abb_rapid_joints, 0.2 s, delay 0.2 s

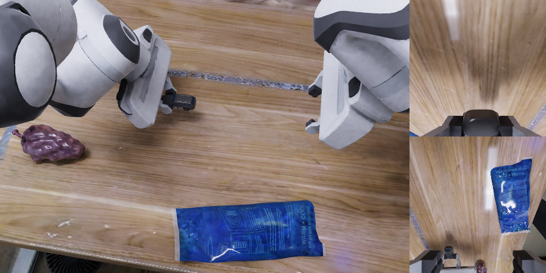R joints 7 7 2 -129 41 132 115, 522 -104 236, -1 50 -86, -100 1 1, 65. L joints 12 40 -15 -106 -41 138 -12, 630 172 70, 2 -58 -82, 100 2 2, 29. Camera -14 -14 884, 57 10 -82, 17 -99 0
T_ROB_R: MoveAbsJ [6.9,6.5,1.6,-129.0,41.4,131.8,115.3], vmax, fine, tool0;
T_ROB_R: g_MoveTo 64.7;
T_ROB_L: MoveAbsJ [12.3,40.2,-14.6,-105.7,-40.7,137.9,-11.7], vmax, fine, tool0;
T_ROB_L: g_MoveTo 28.6;

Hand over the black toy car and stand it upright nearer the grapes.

T_ROB_R: MoveAbsJ [6.9,4.7,1.7,-131.1,41.5,132.0,114.0], vmax, fine, tool0;
T_ROB_R: g_MoveTo 64.1;
T_ROB_L: MoveAbsJ [11.6,48.4,-13.7,-98.7,-39.2,137.5,-10.8], vmax, fine, tool0;
T_ROB_L: g_MoveTo 0.0;
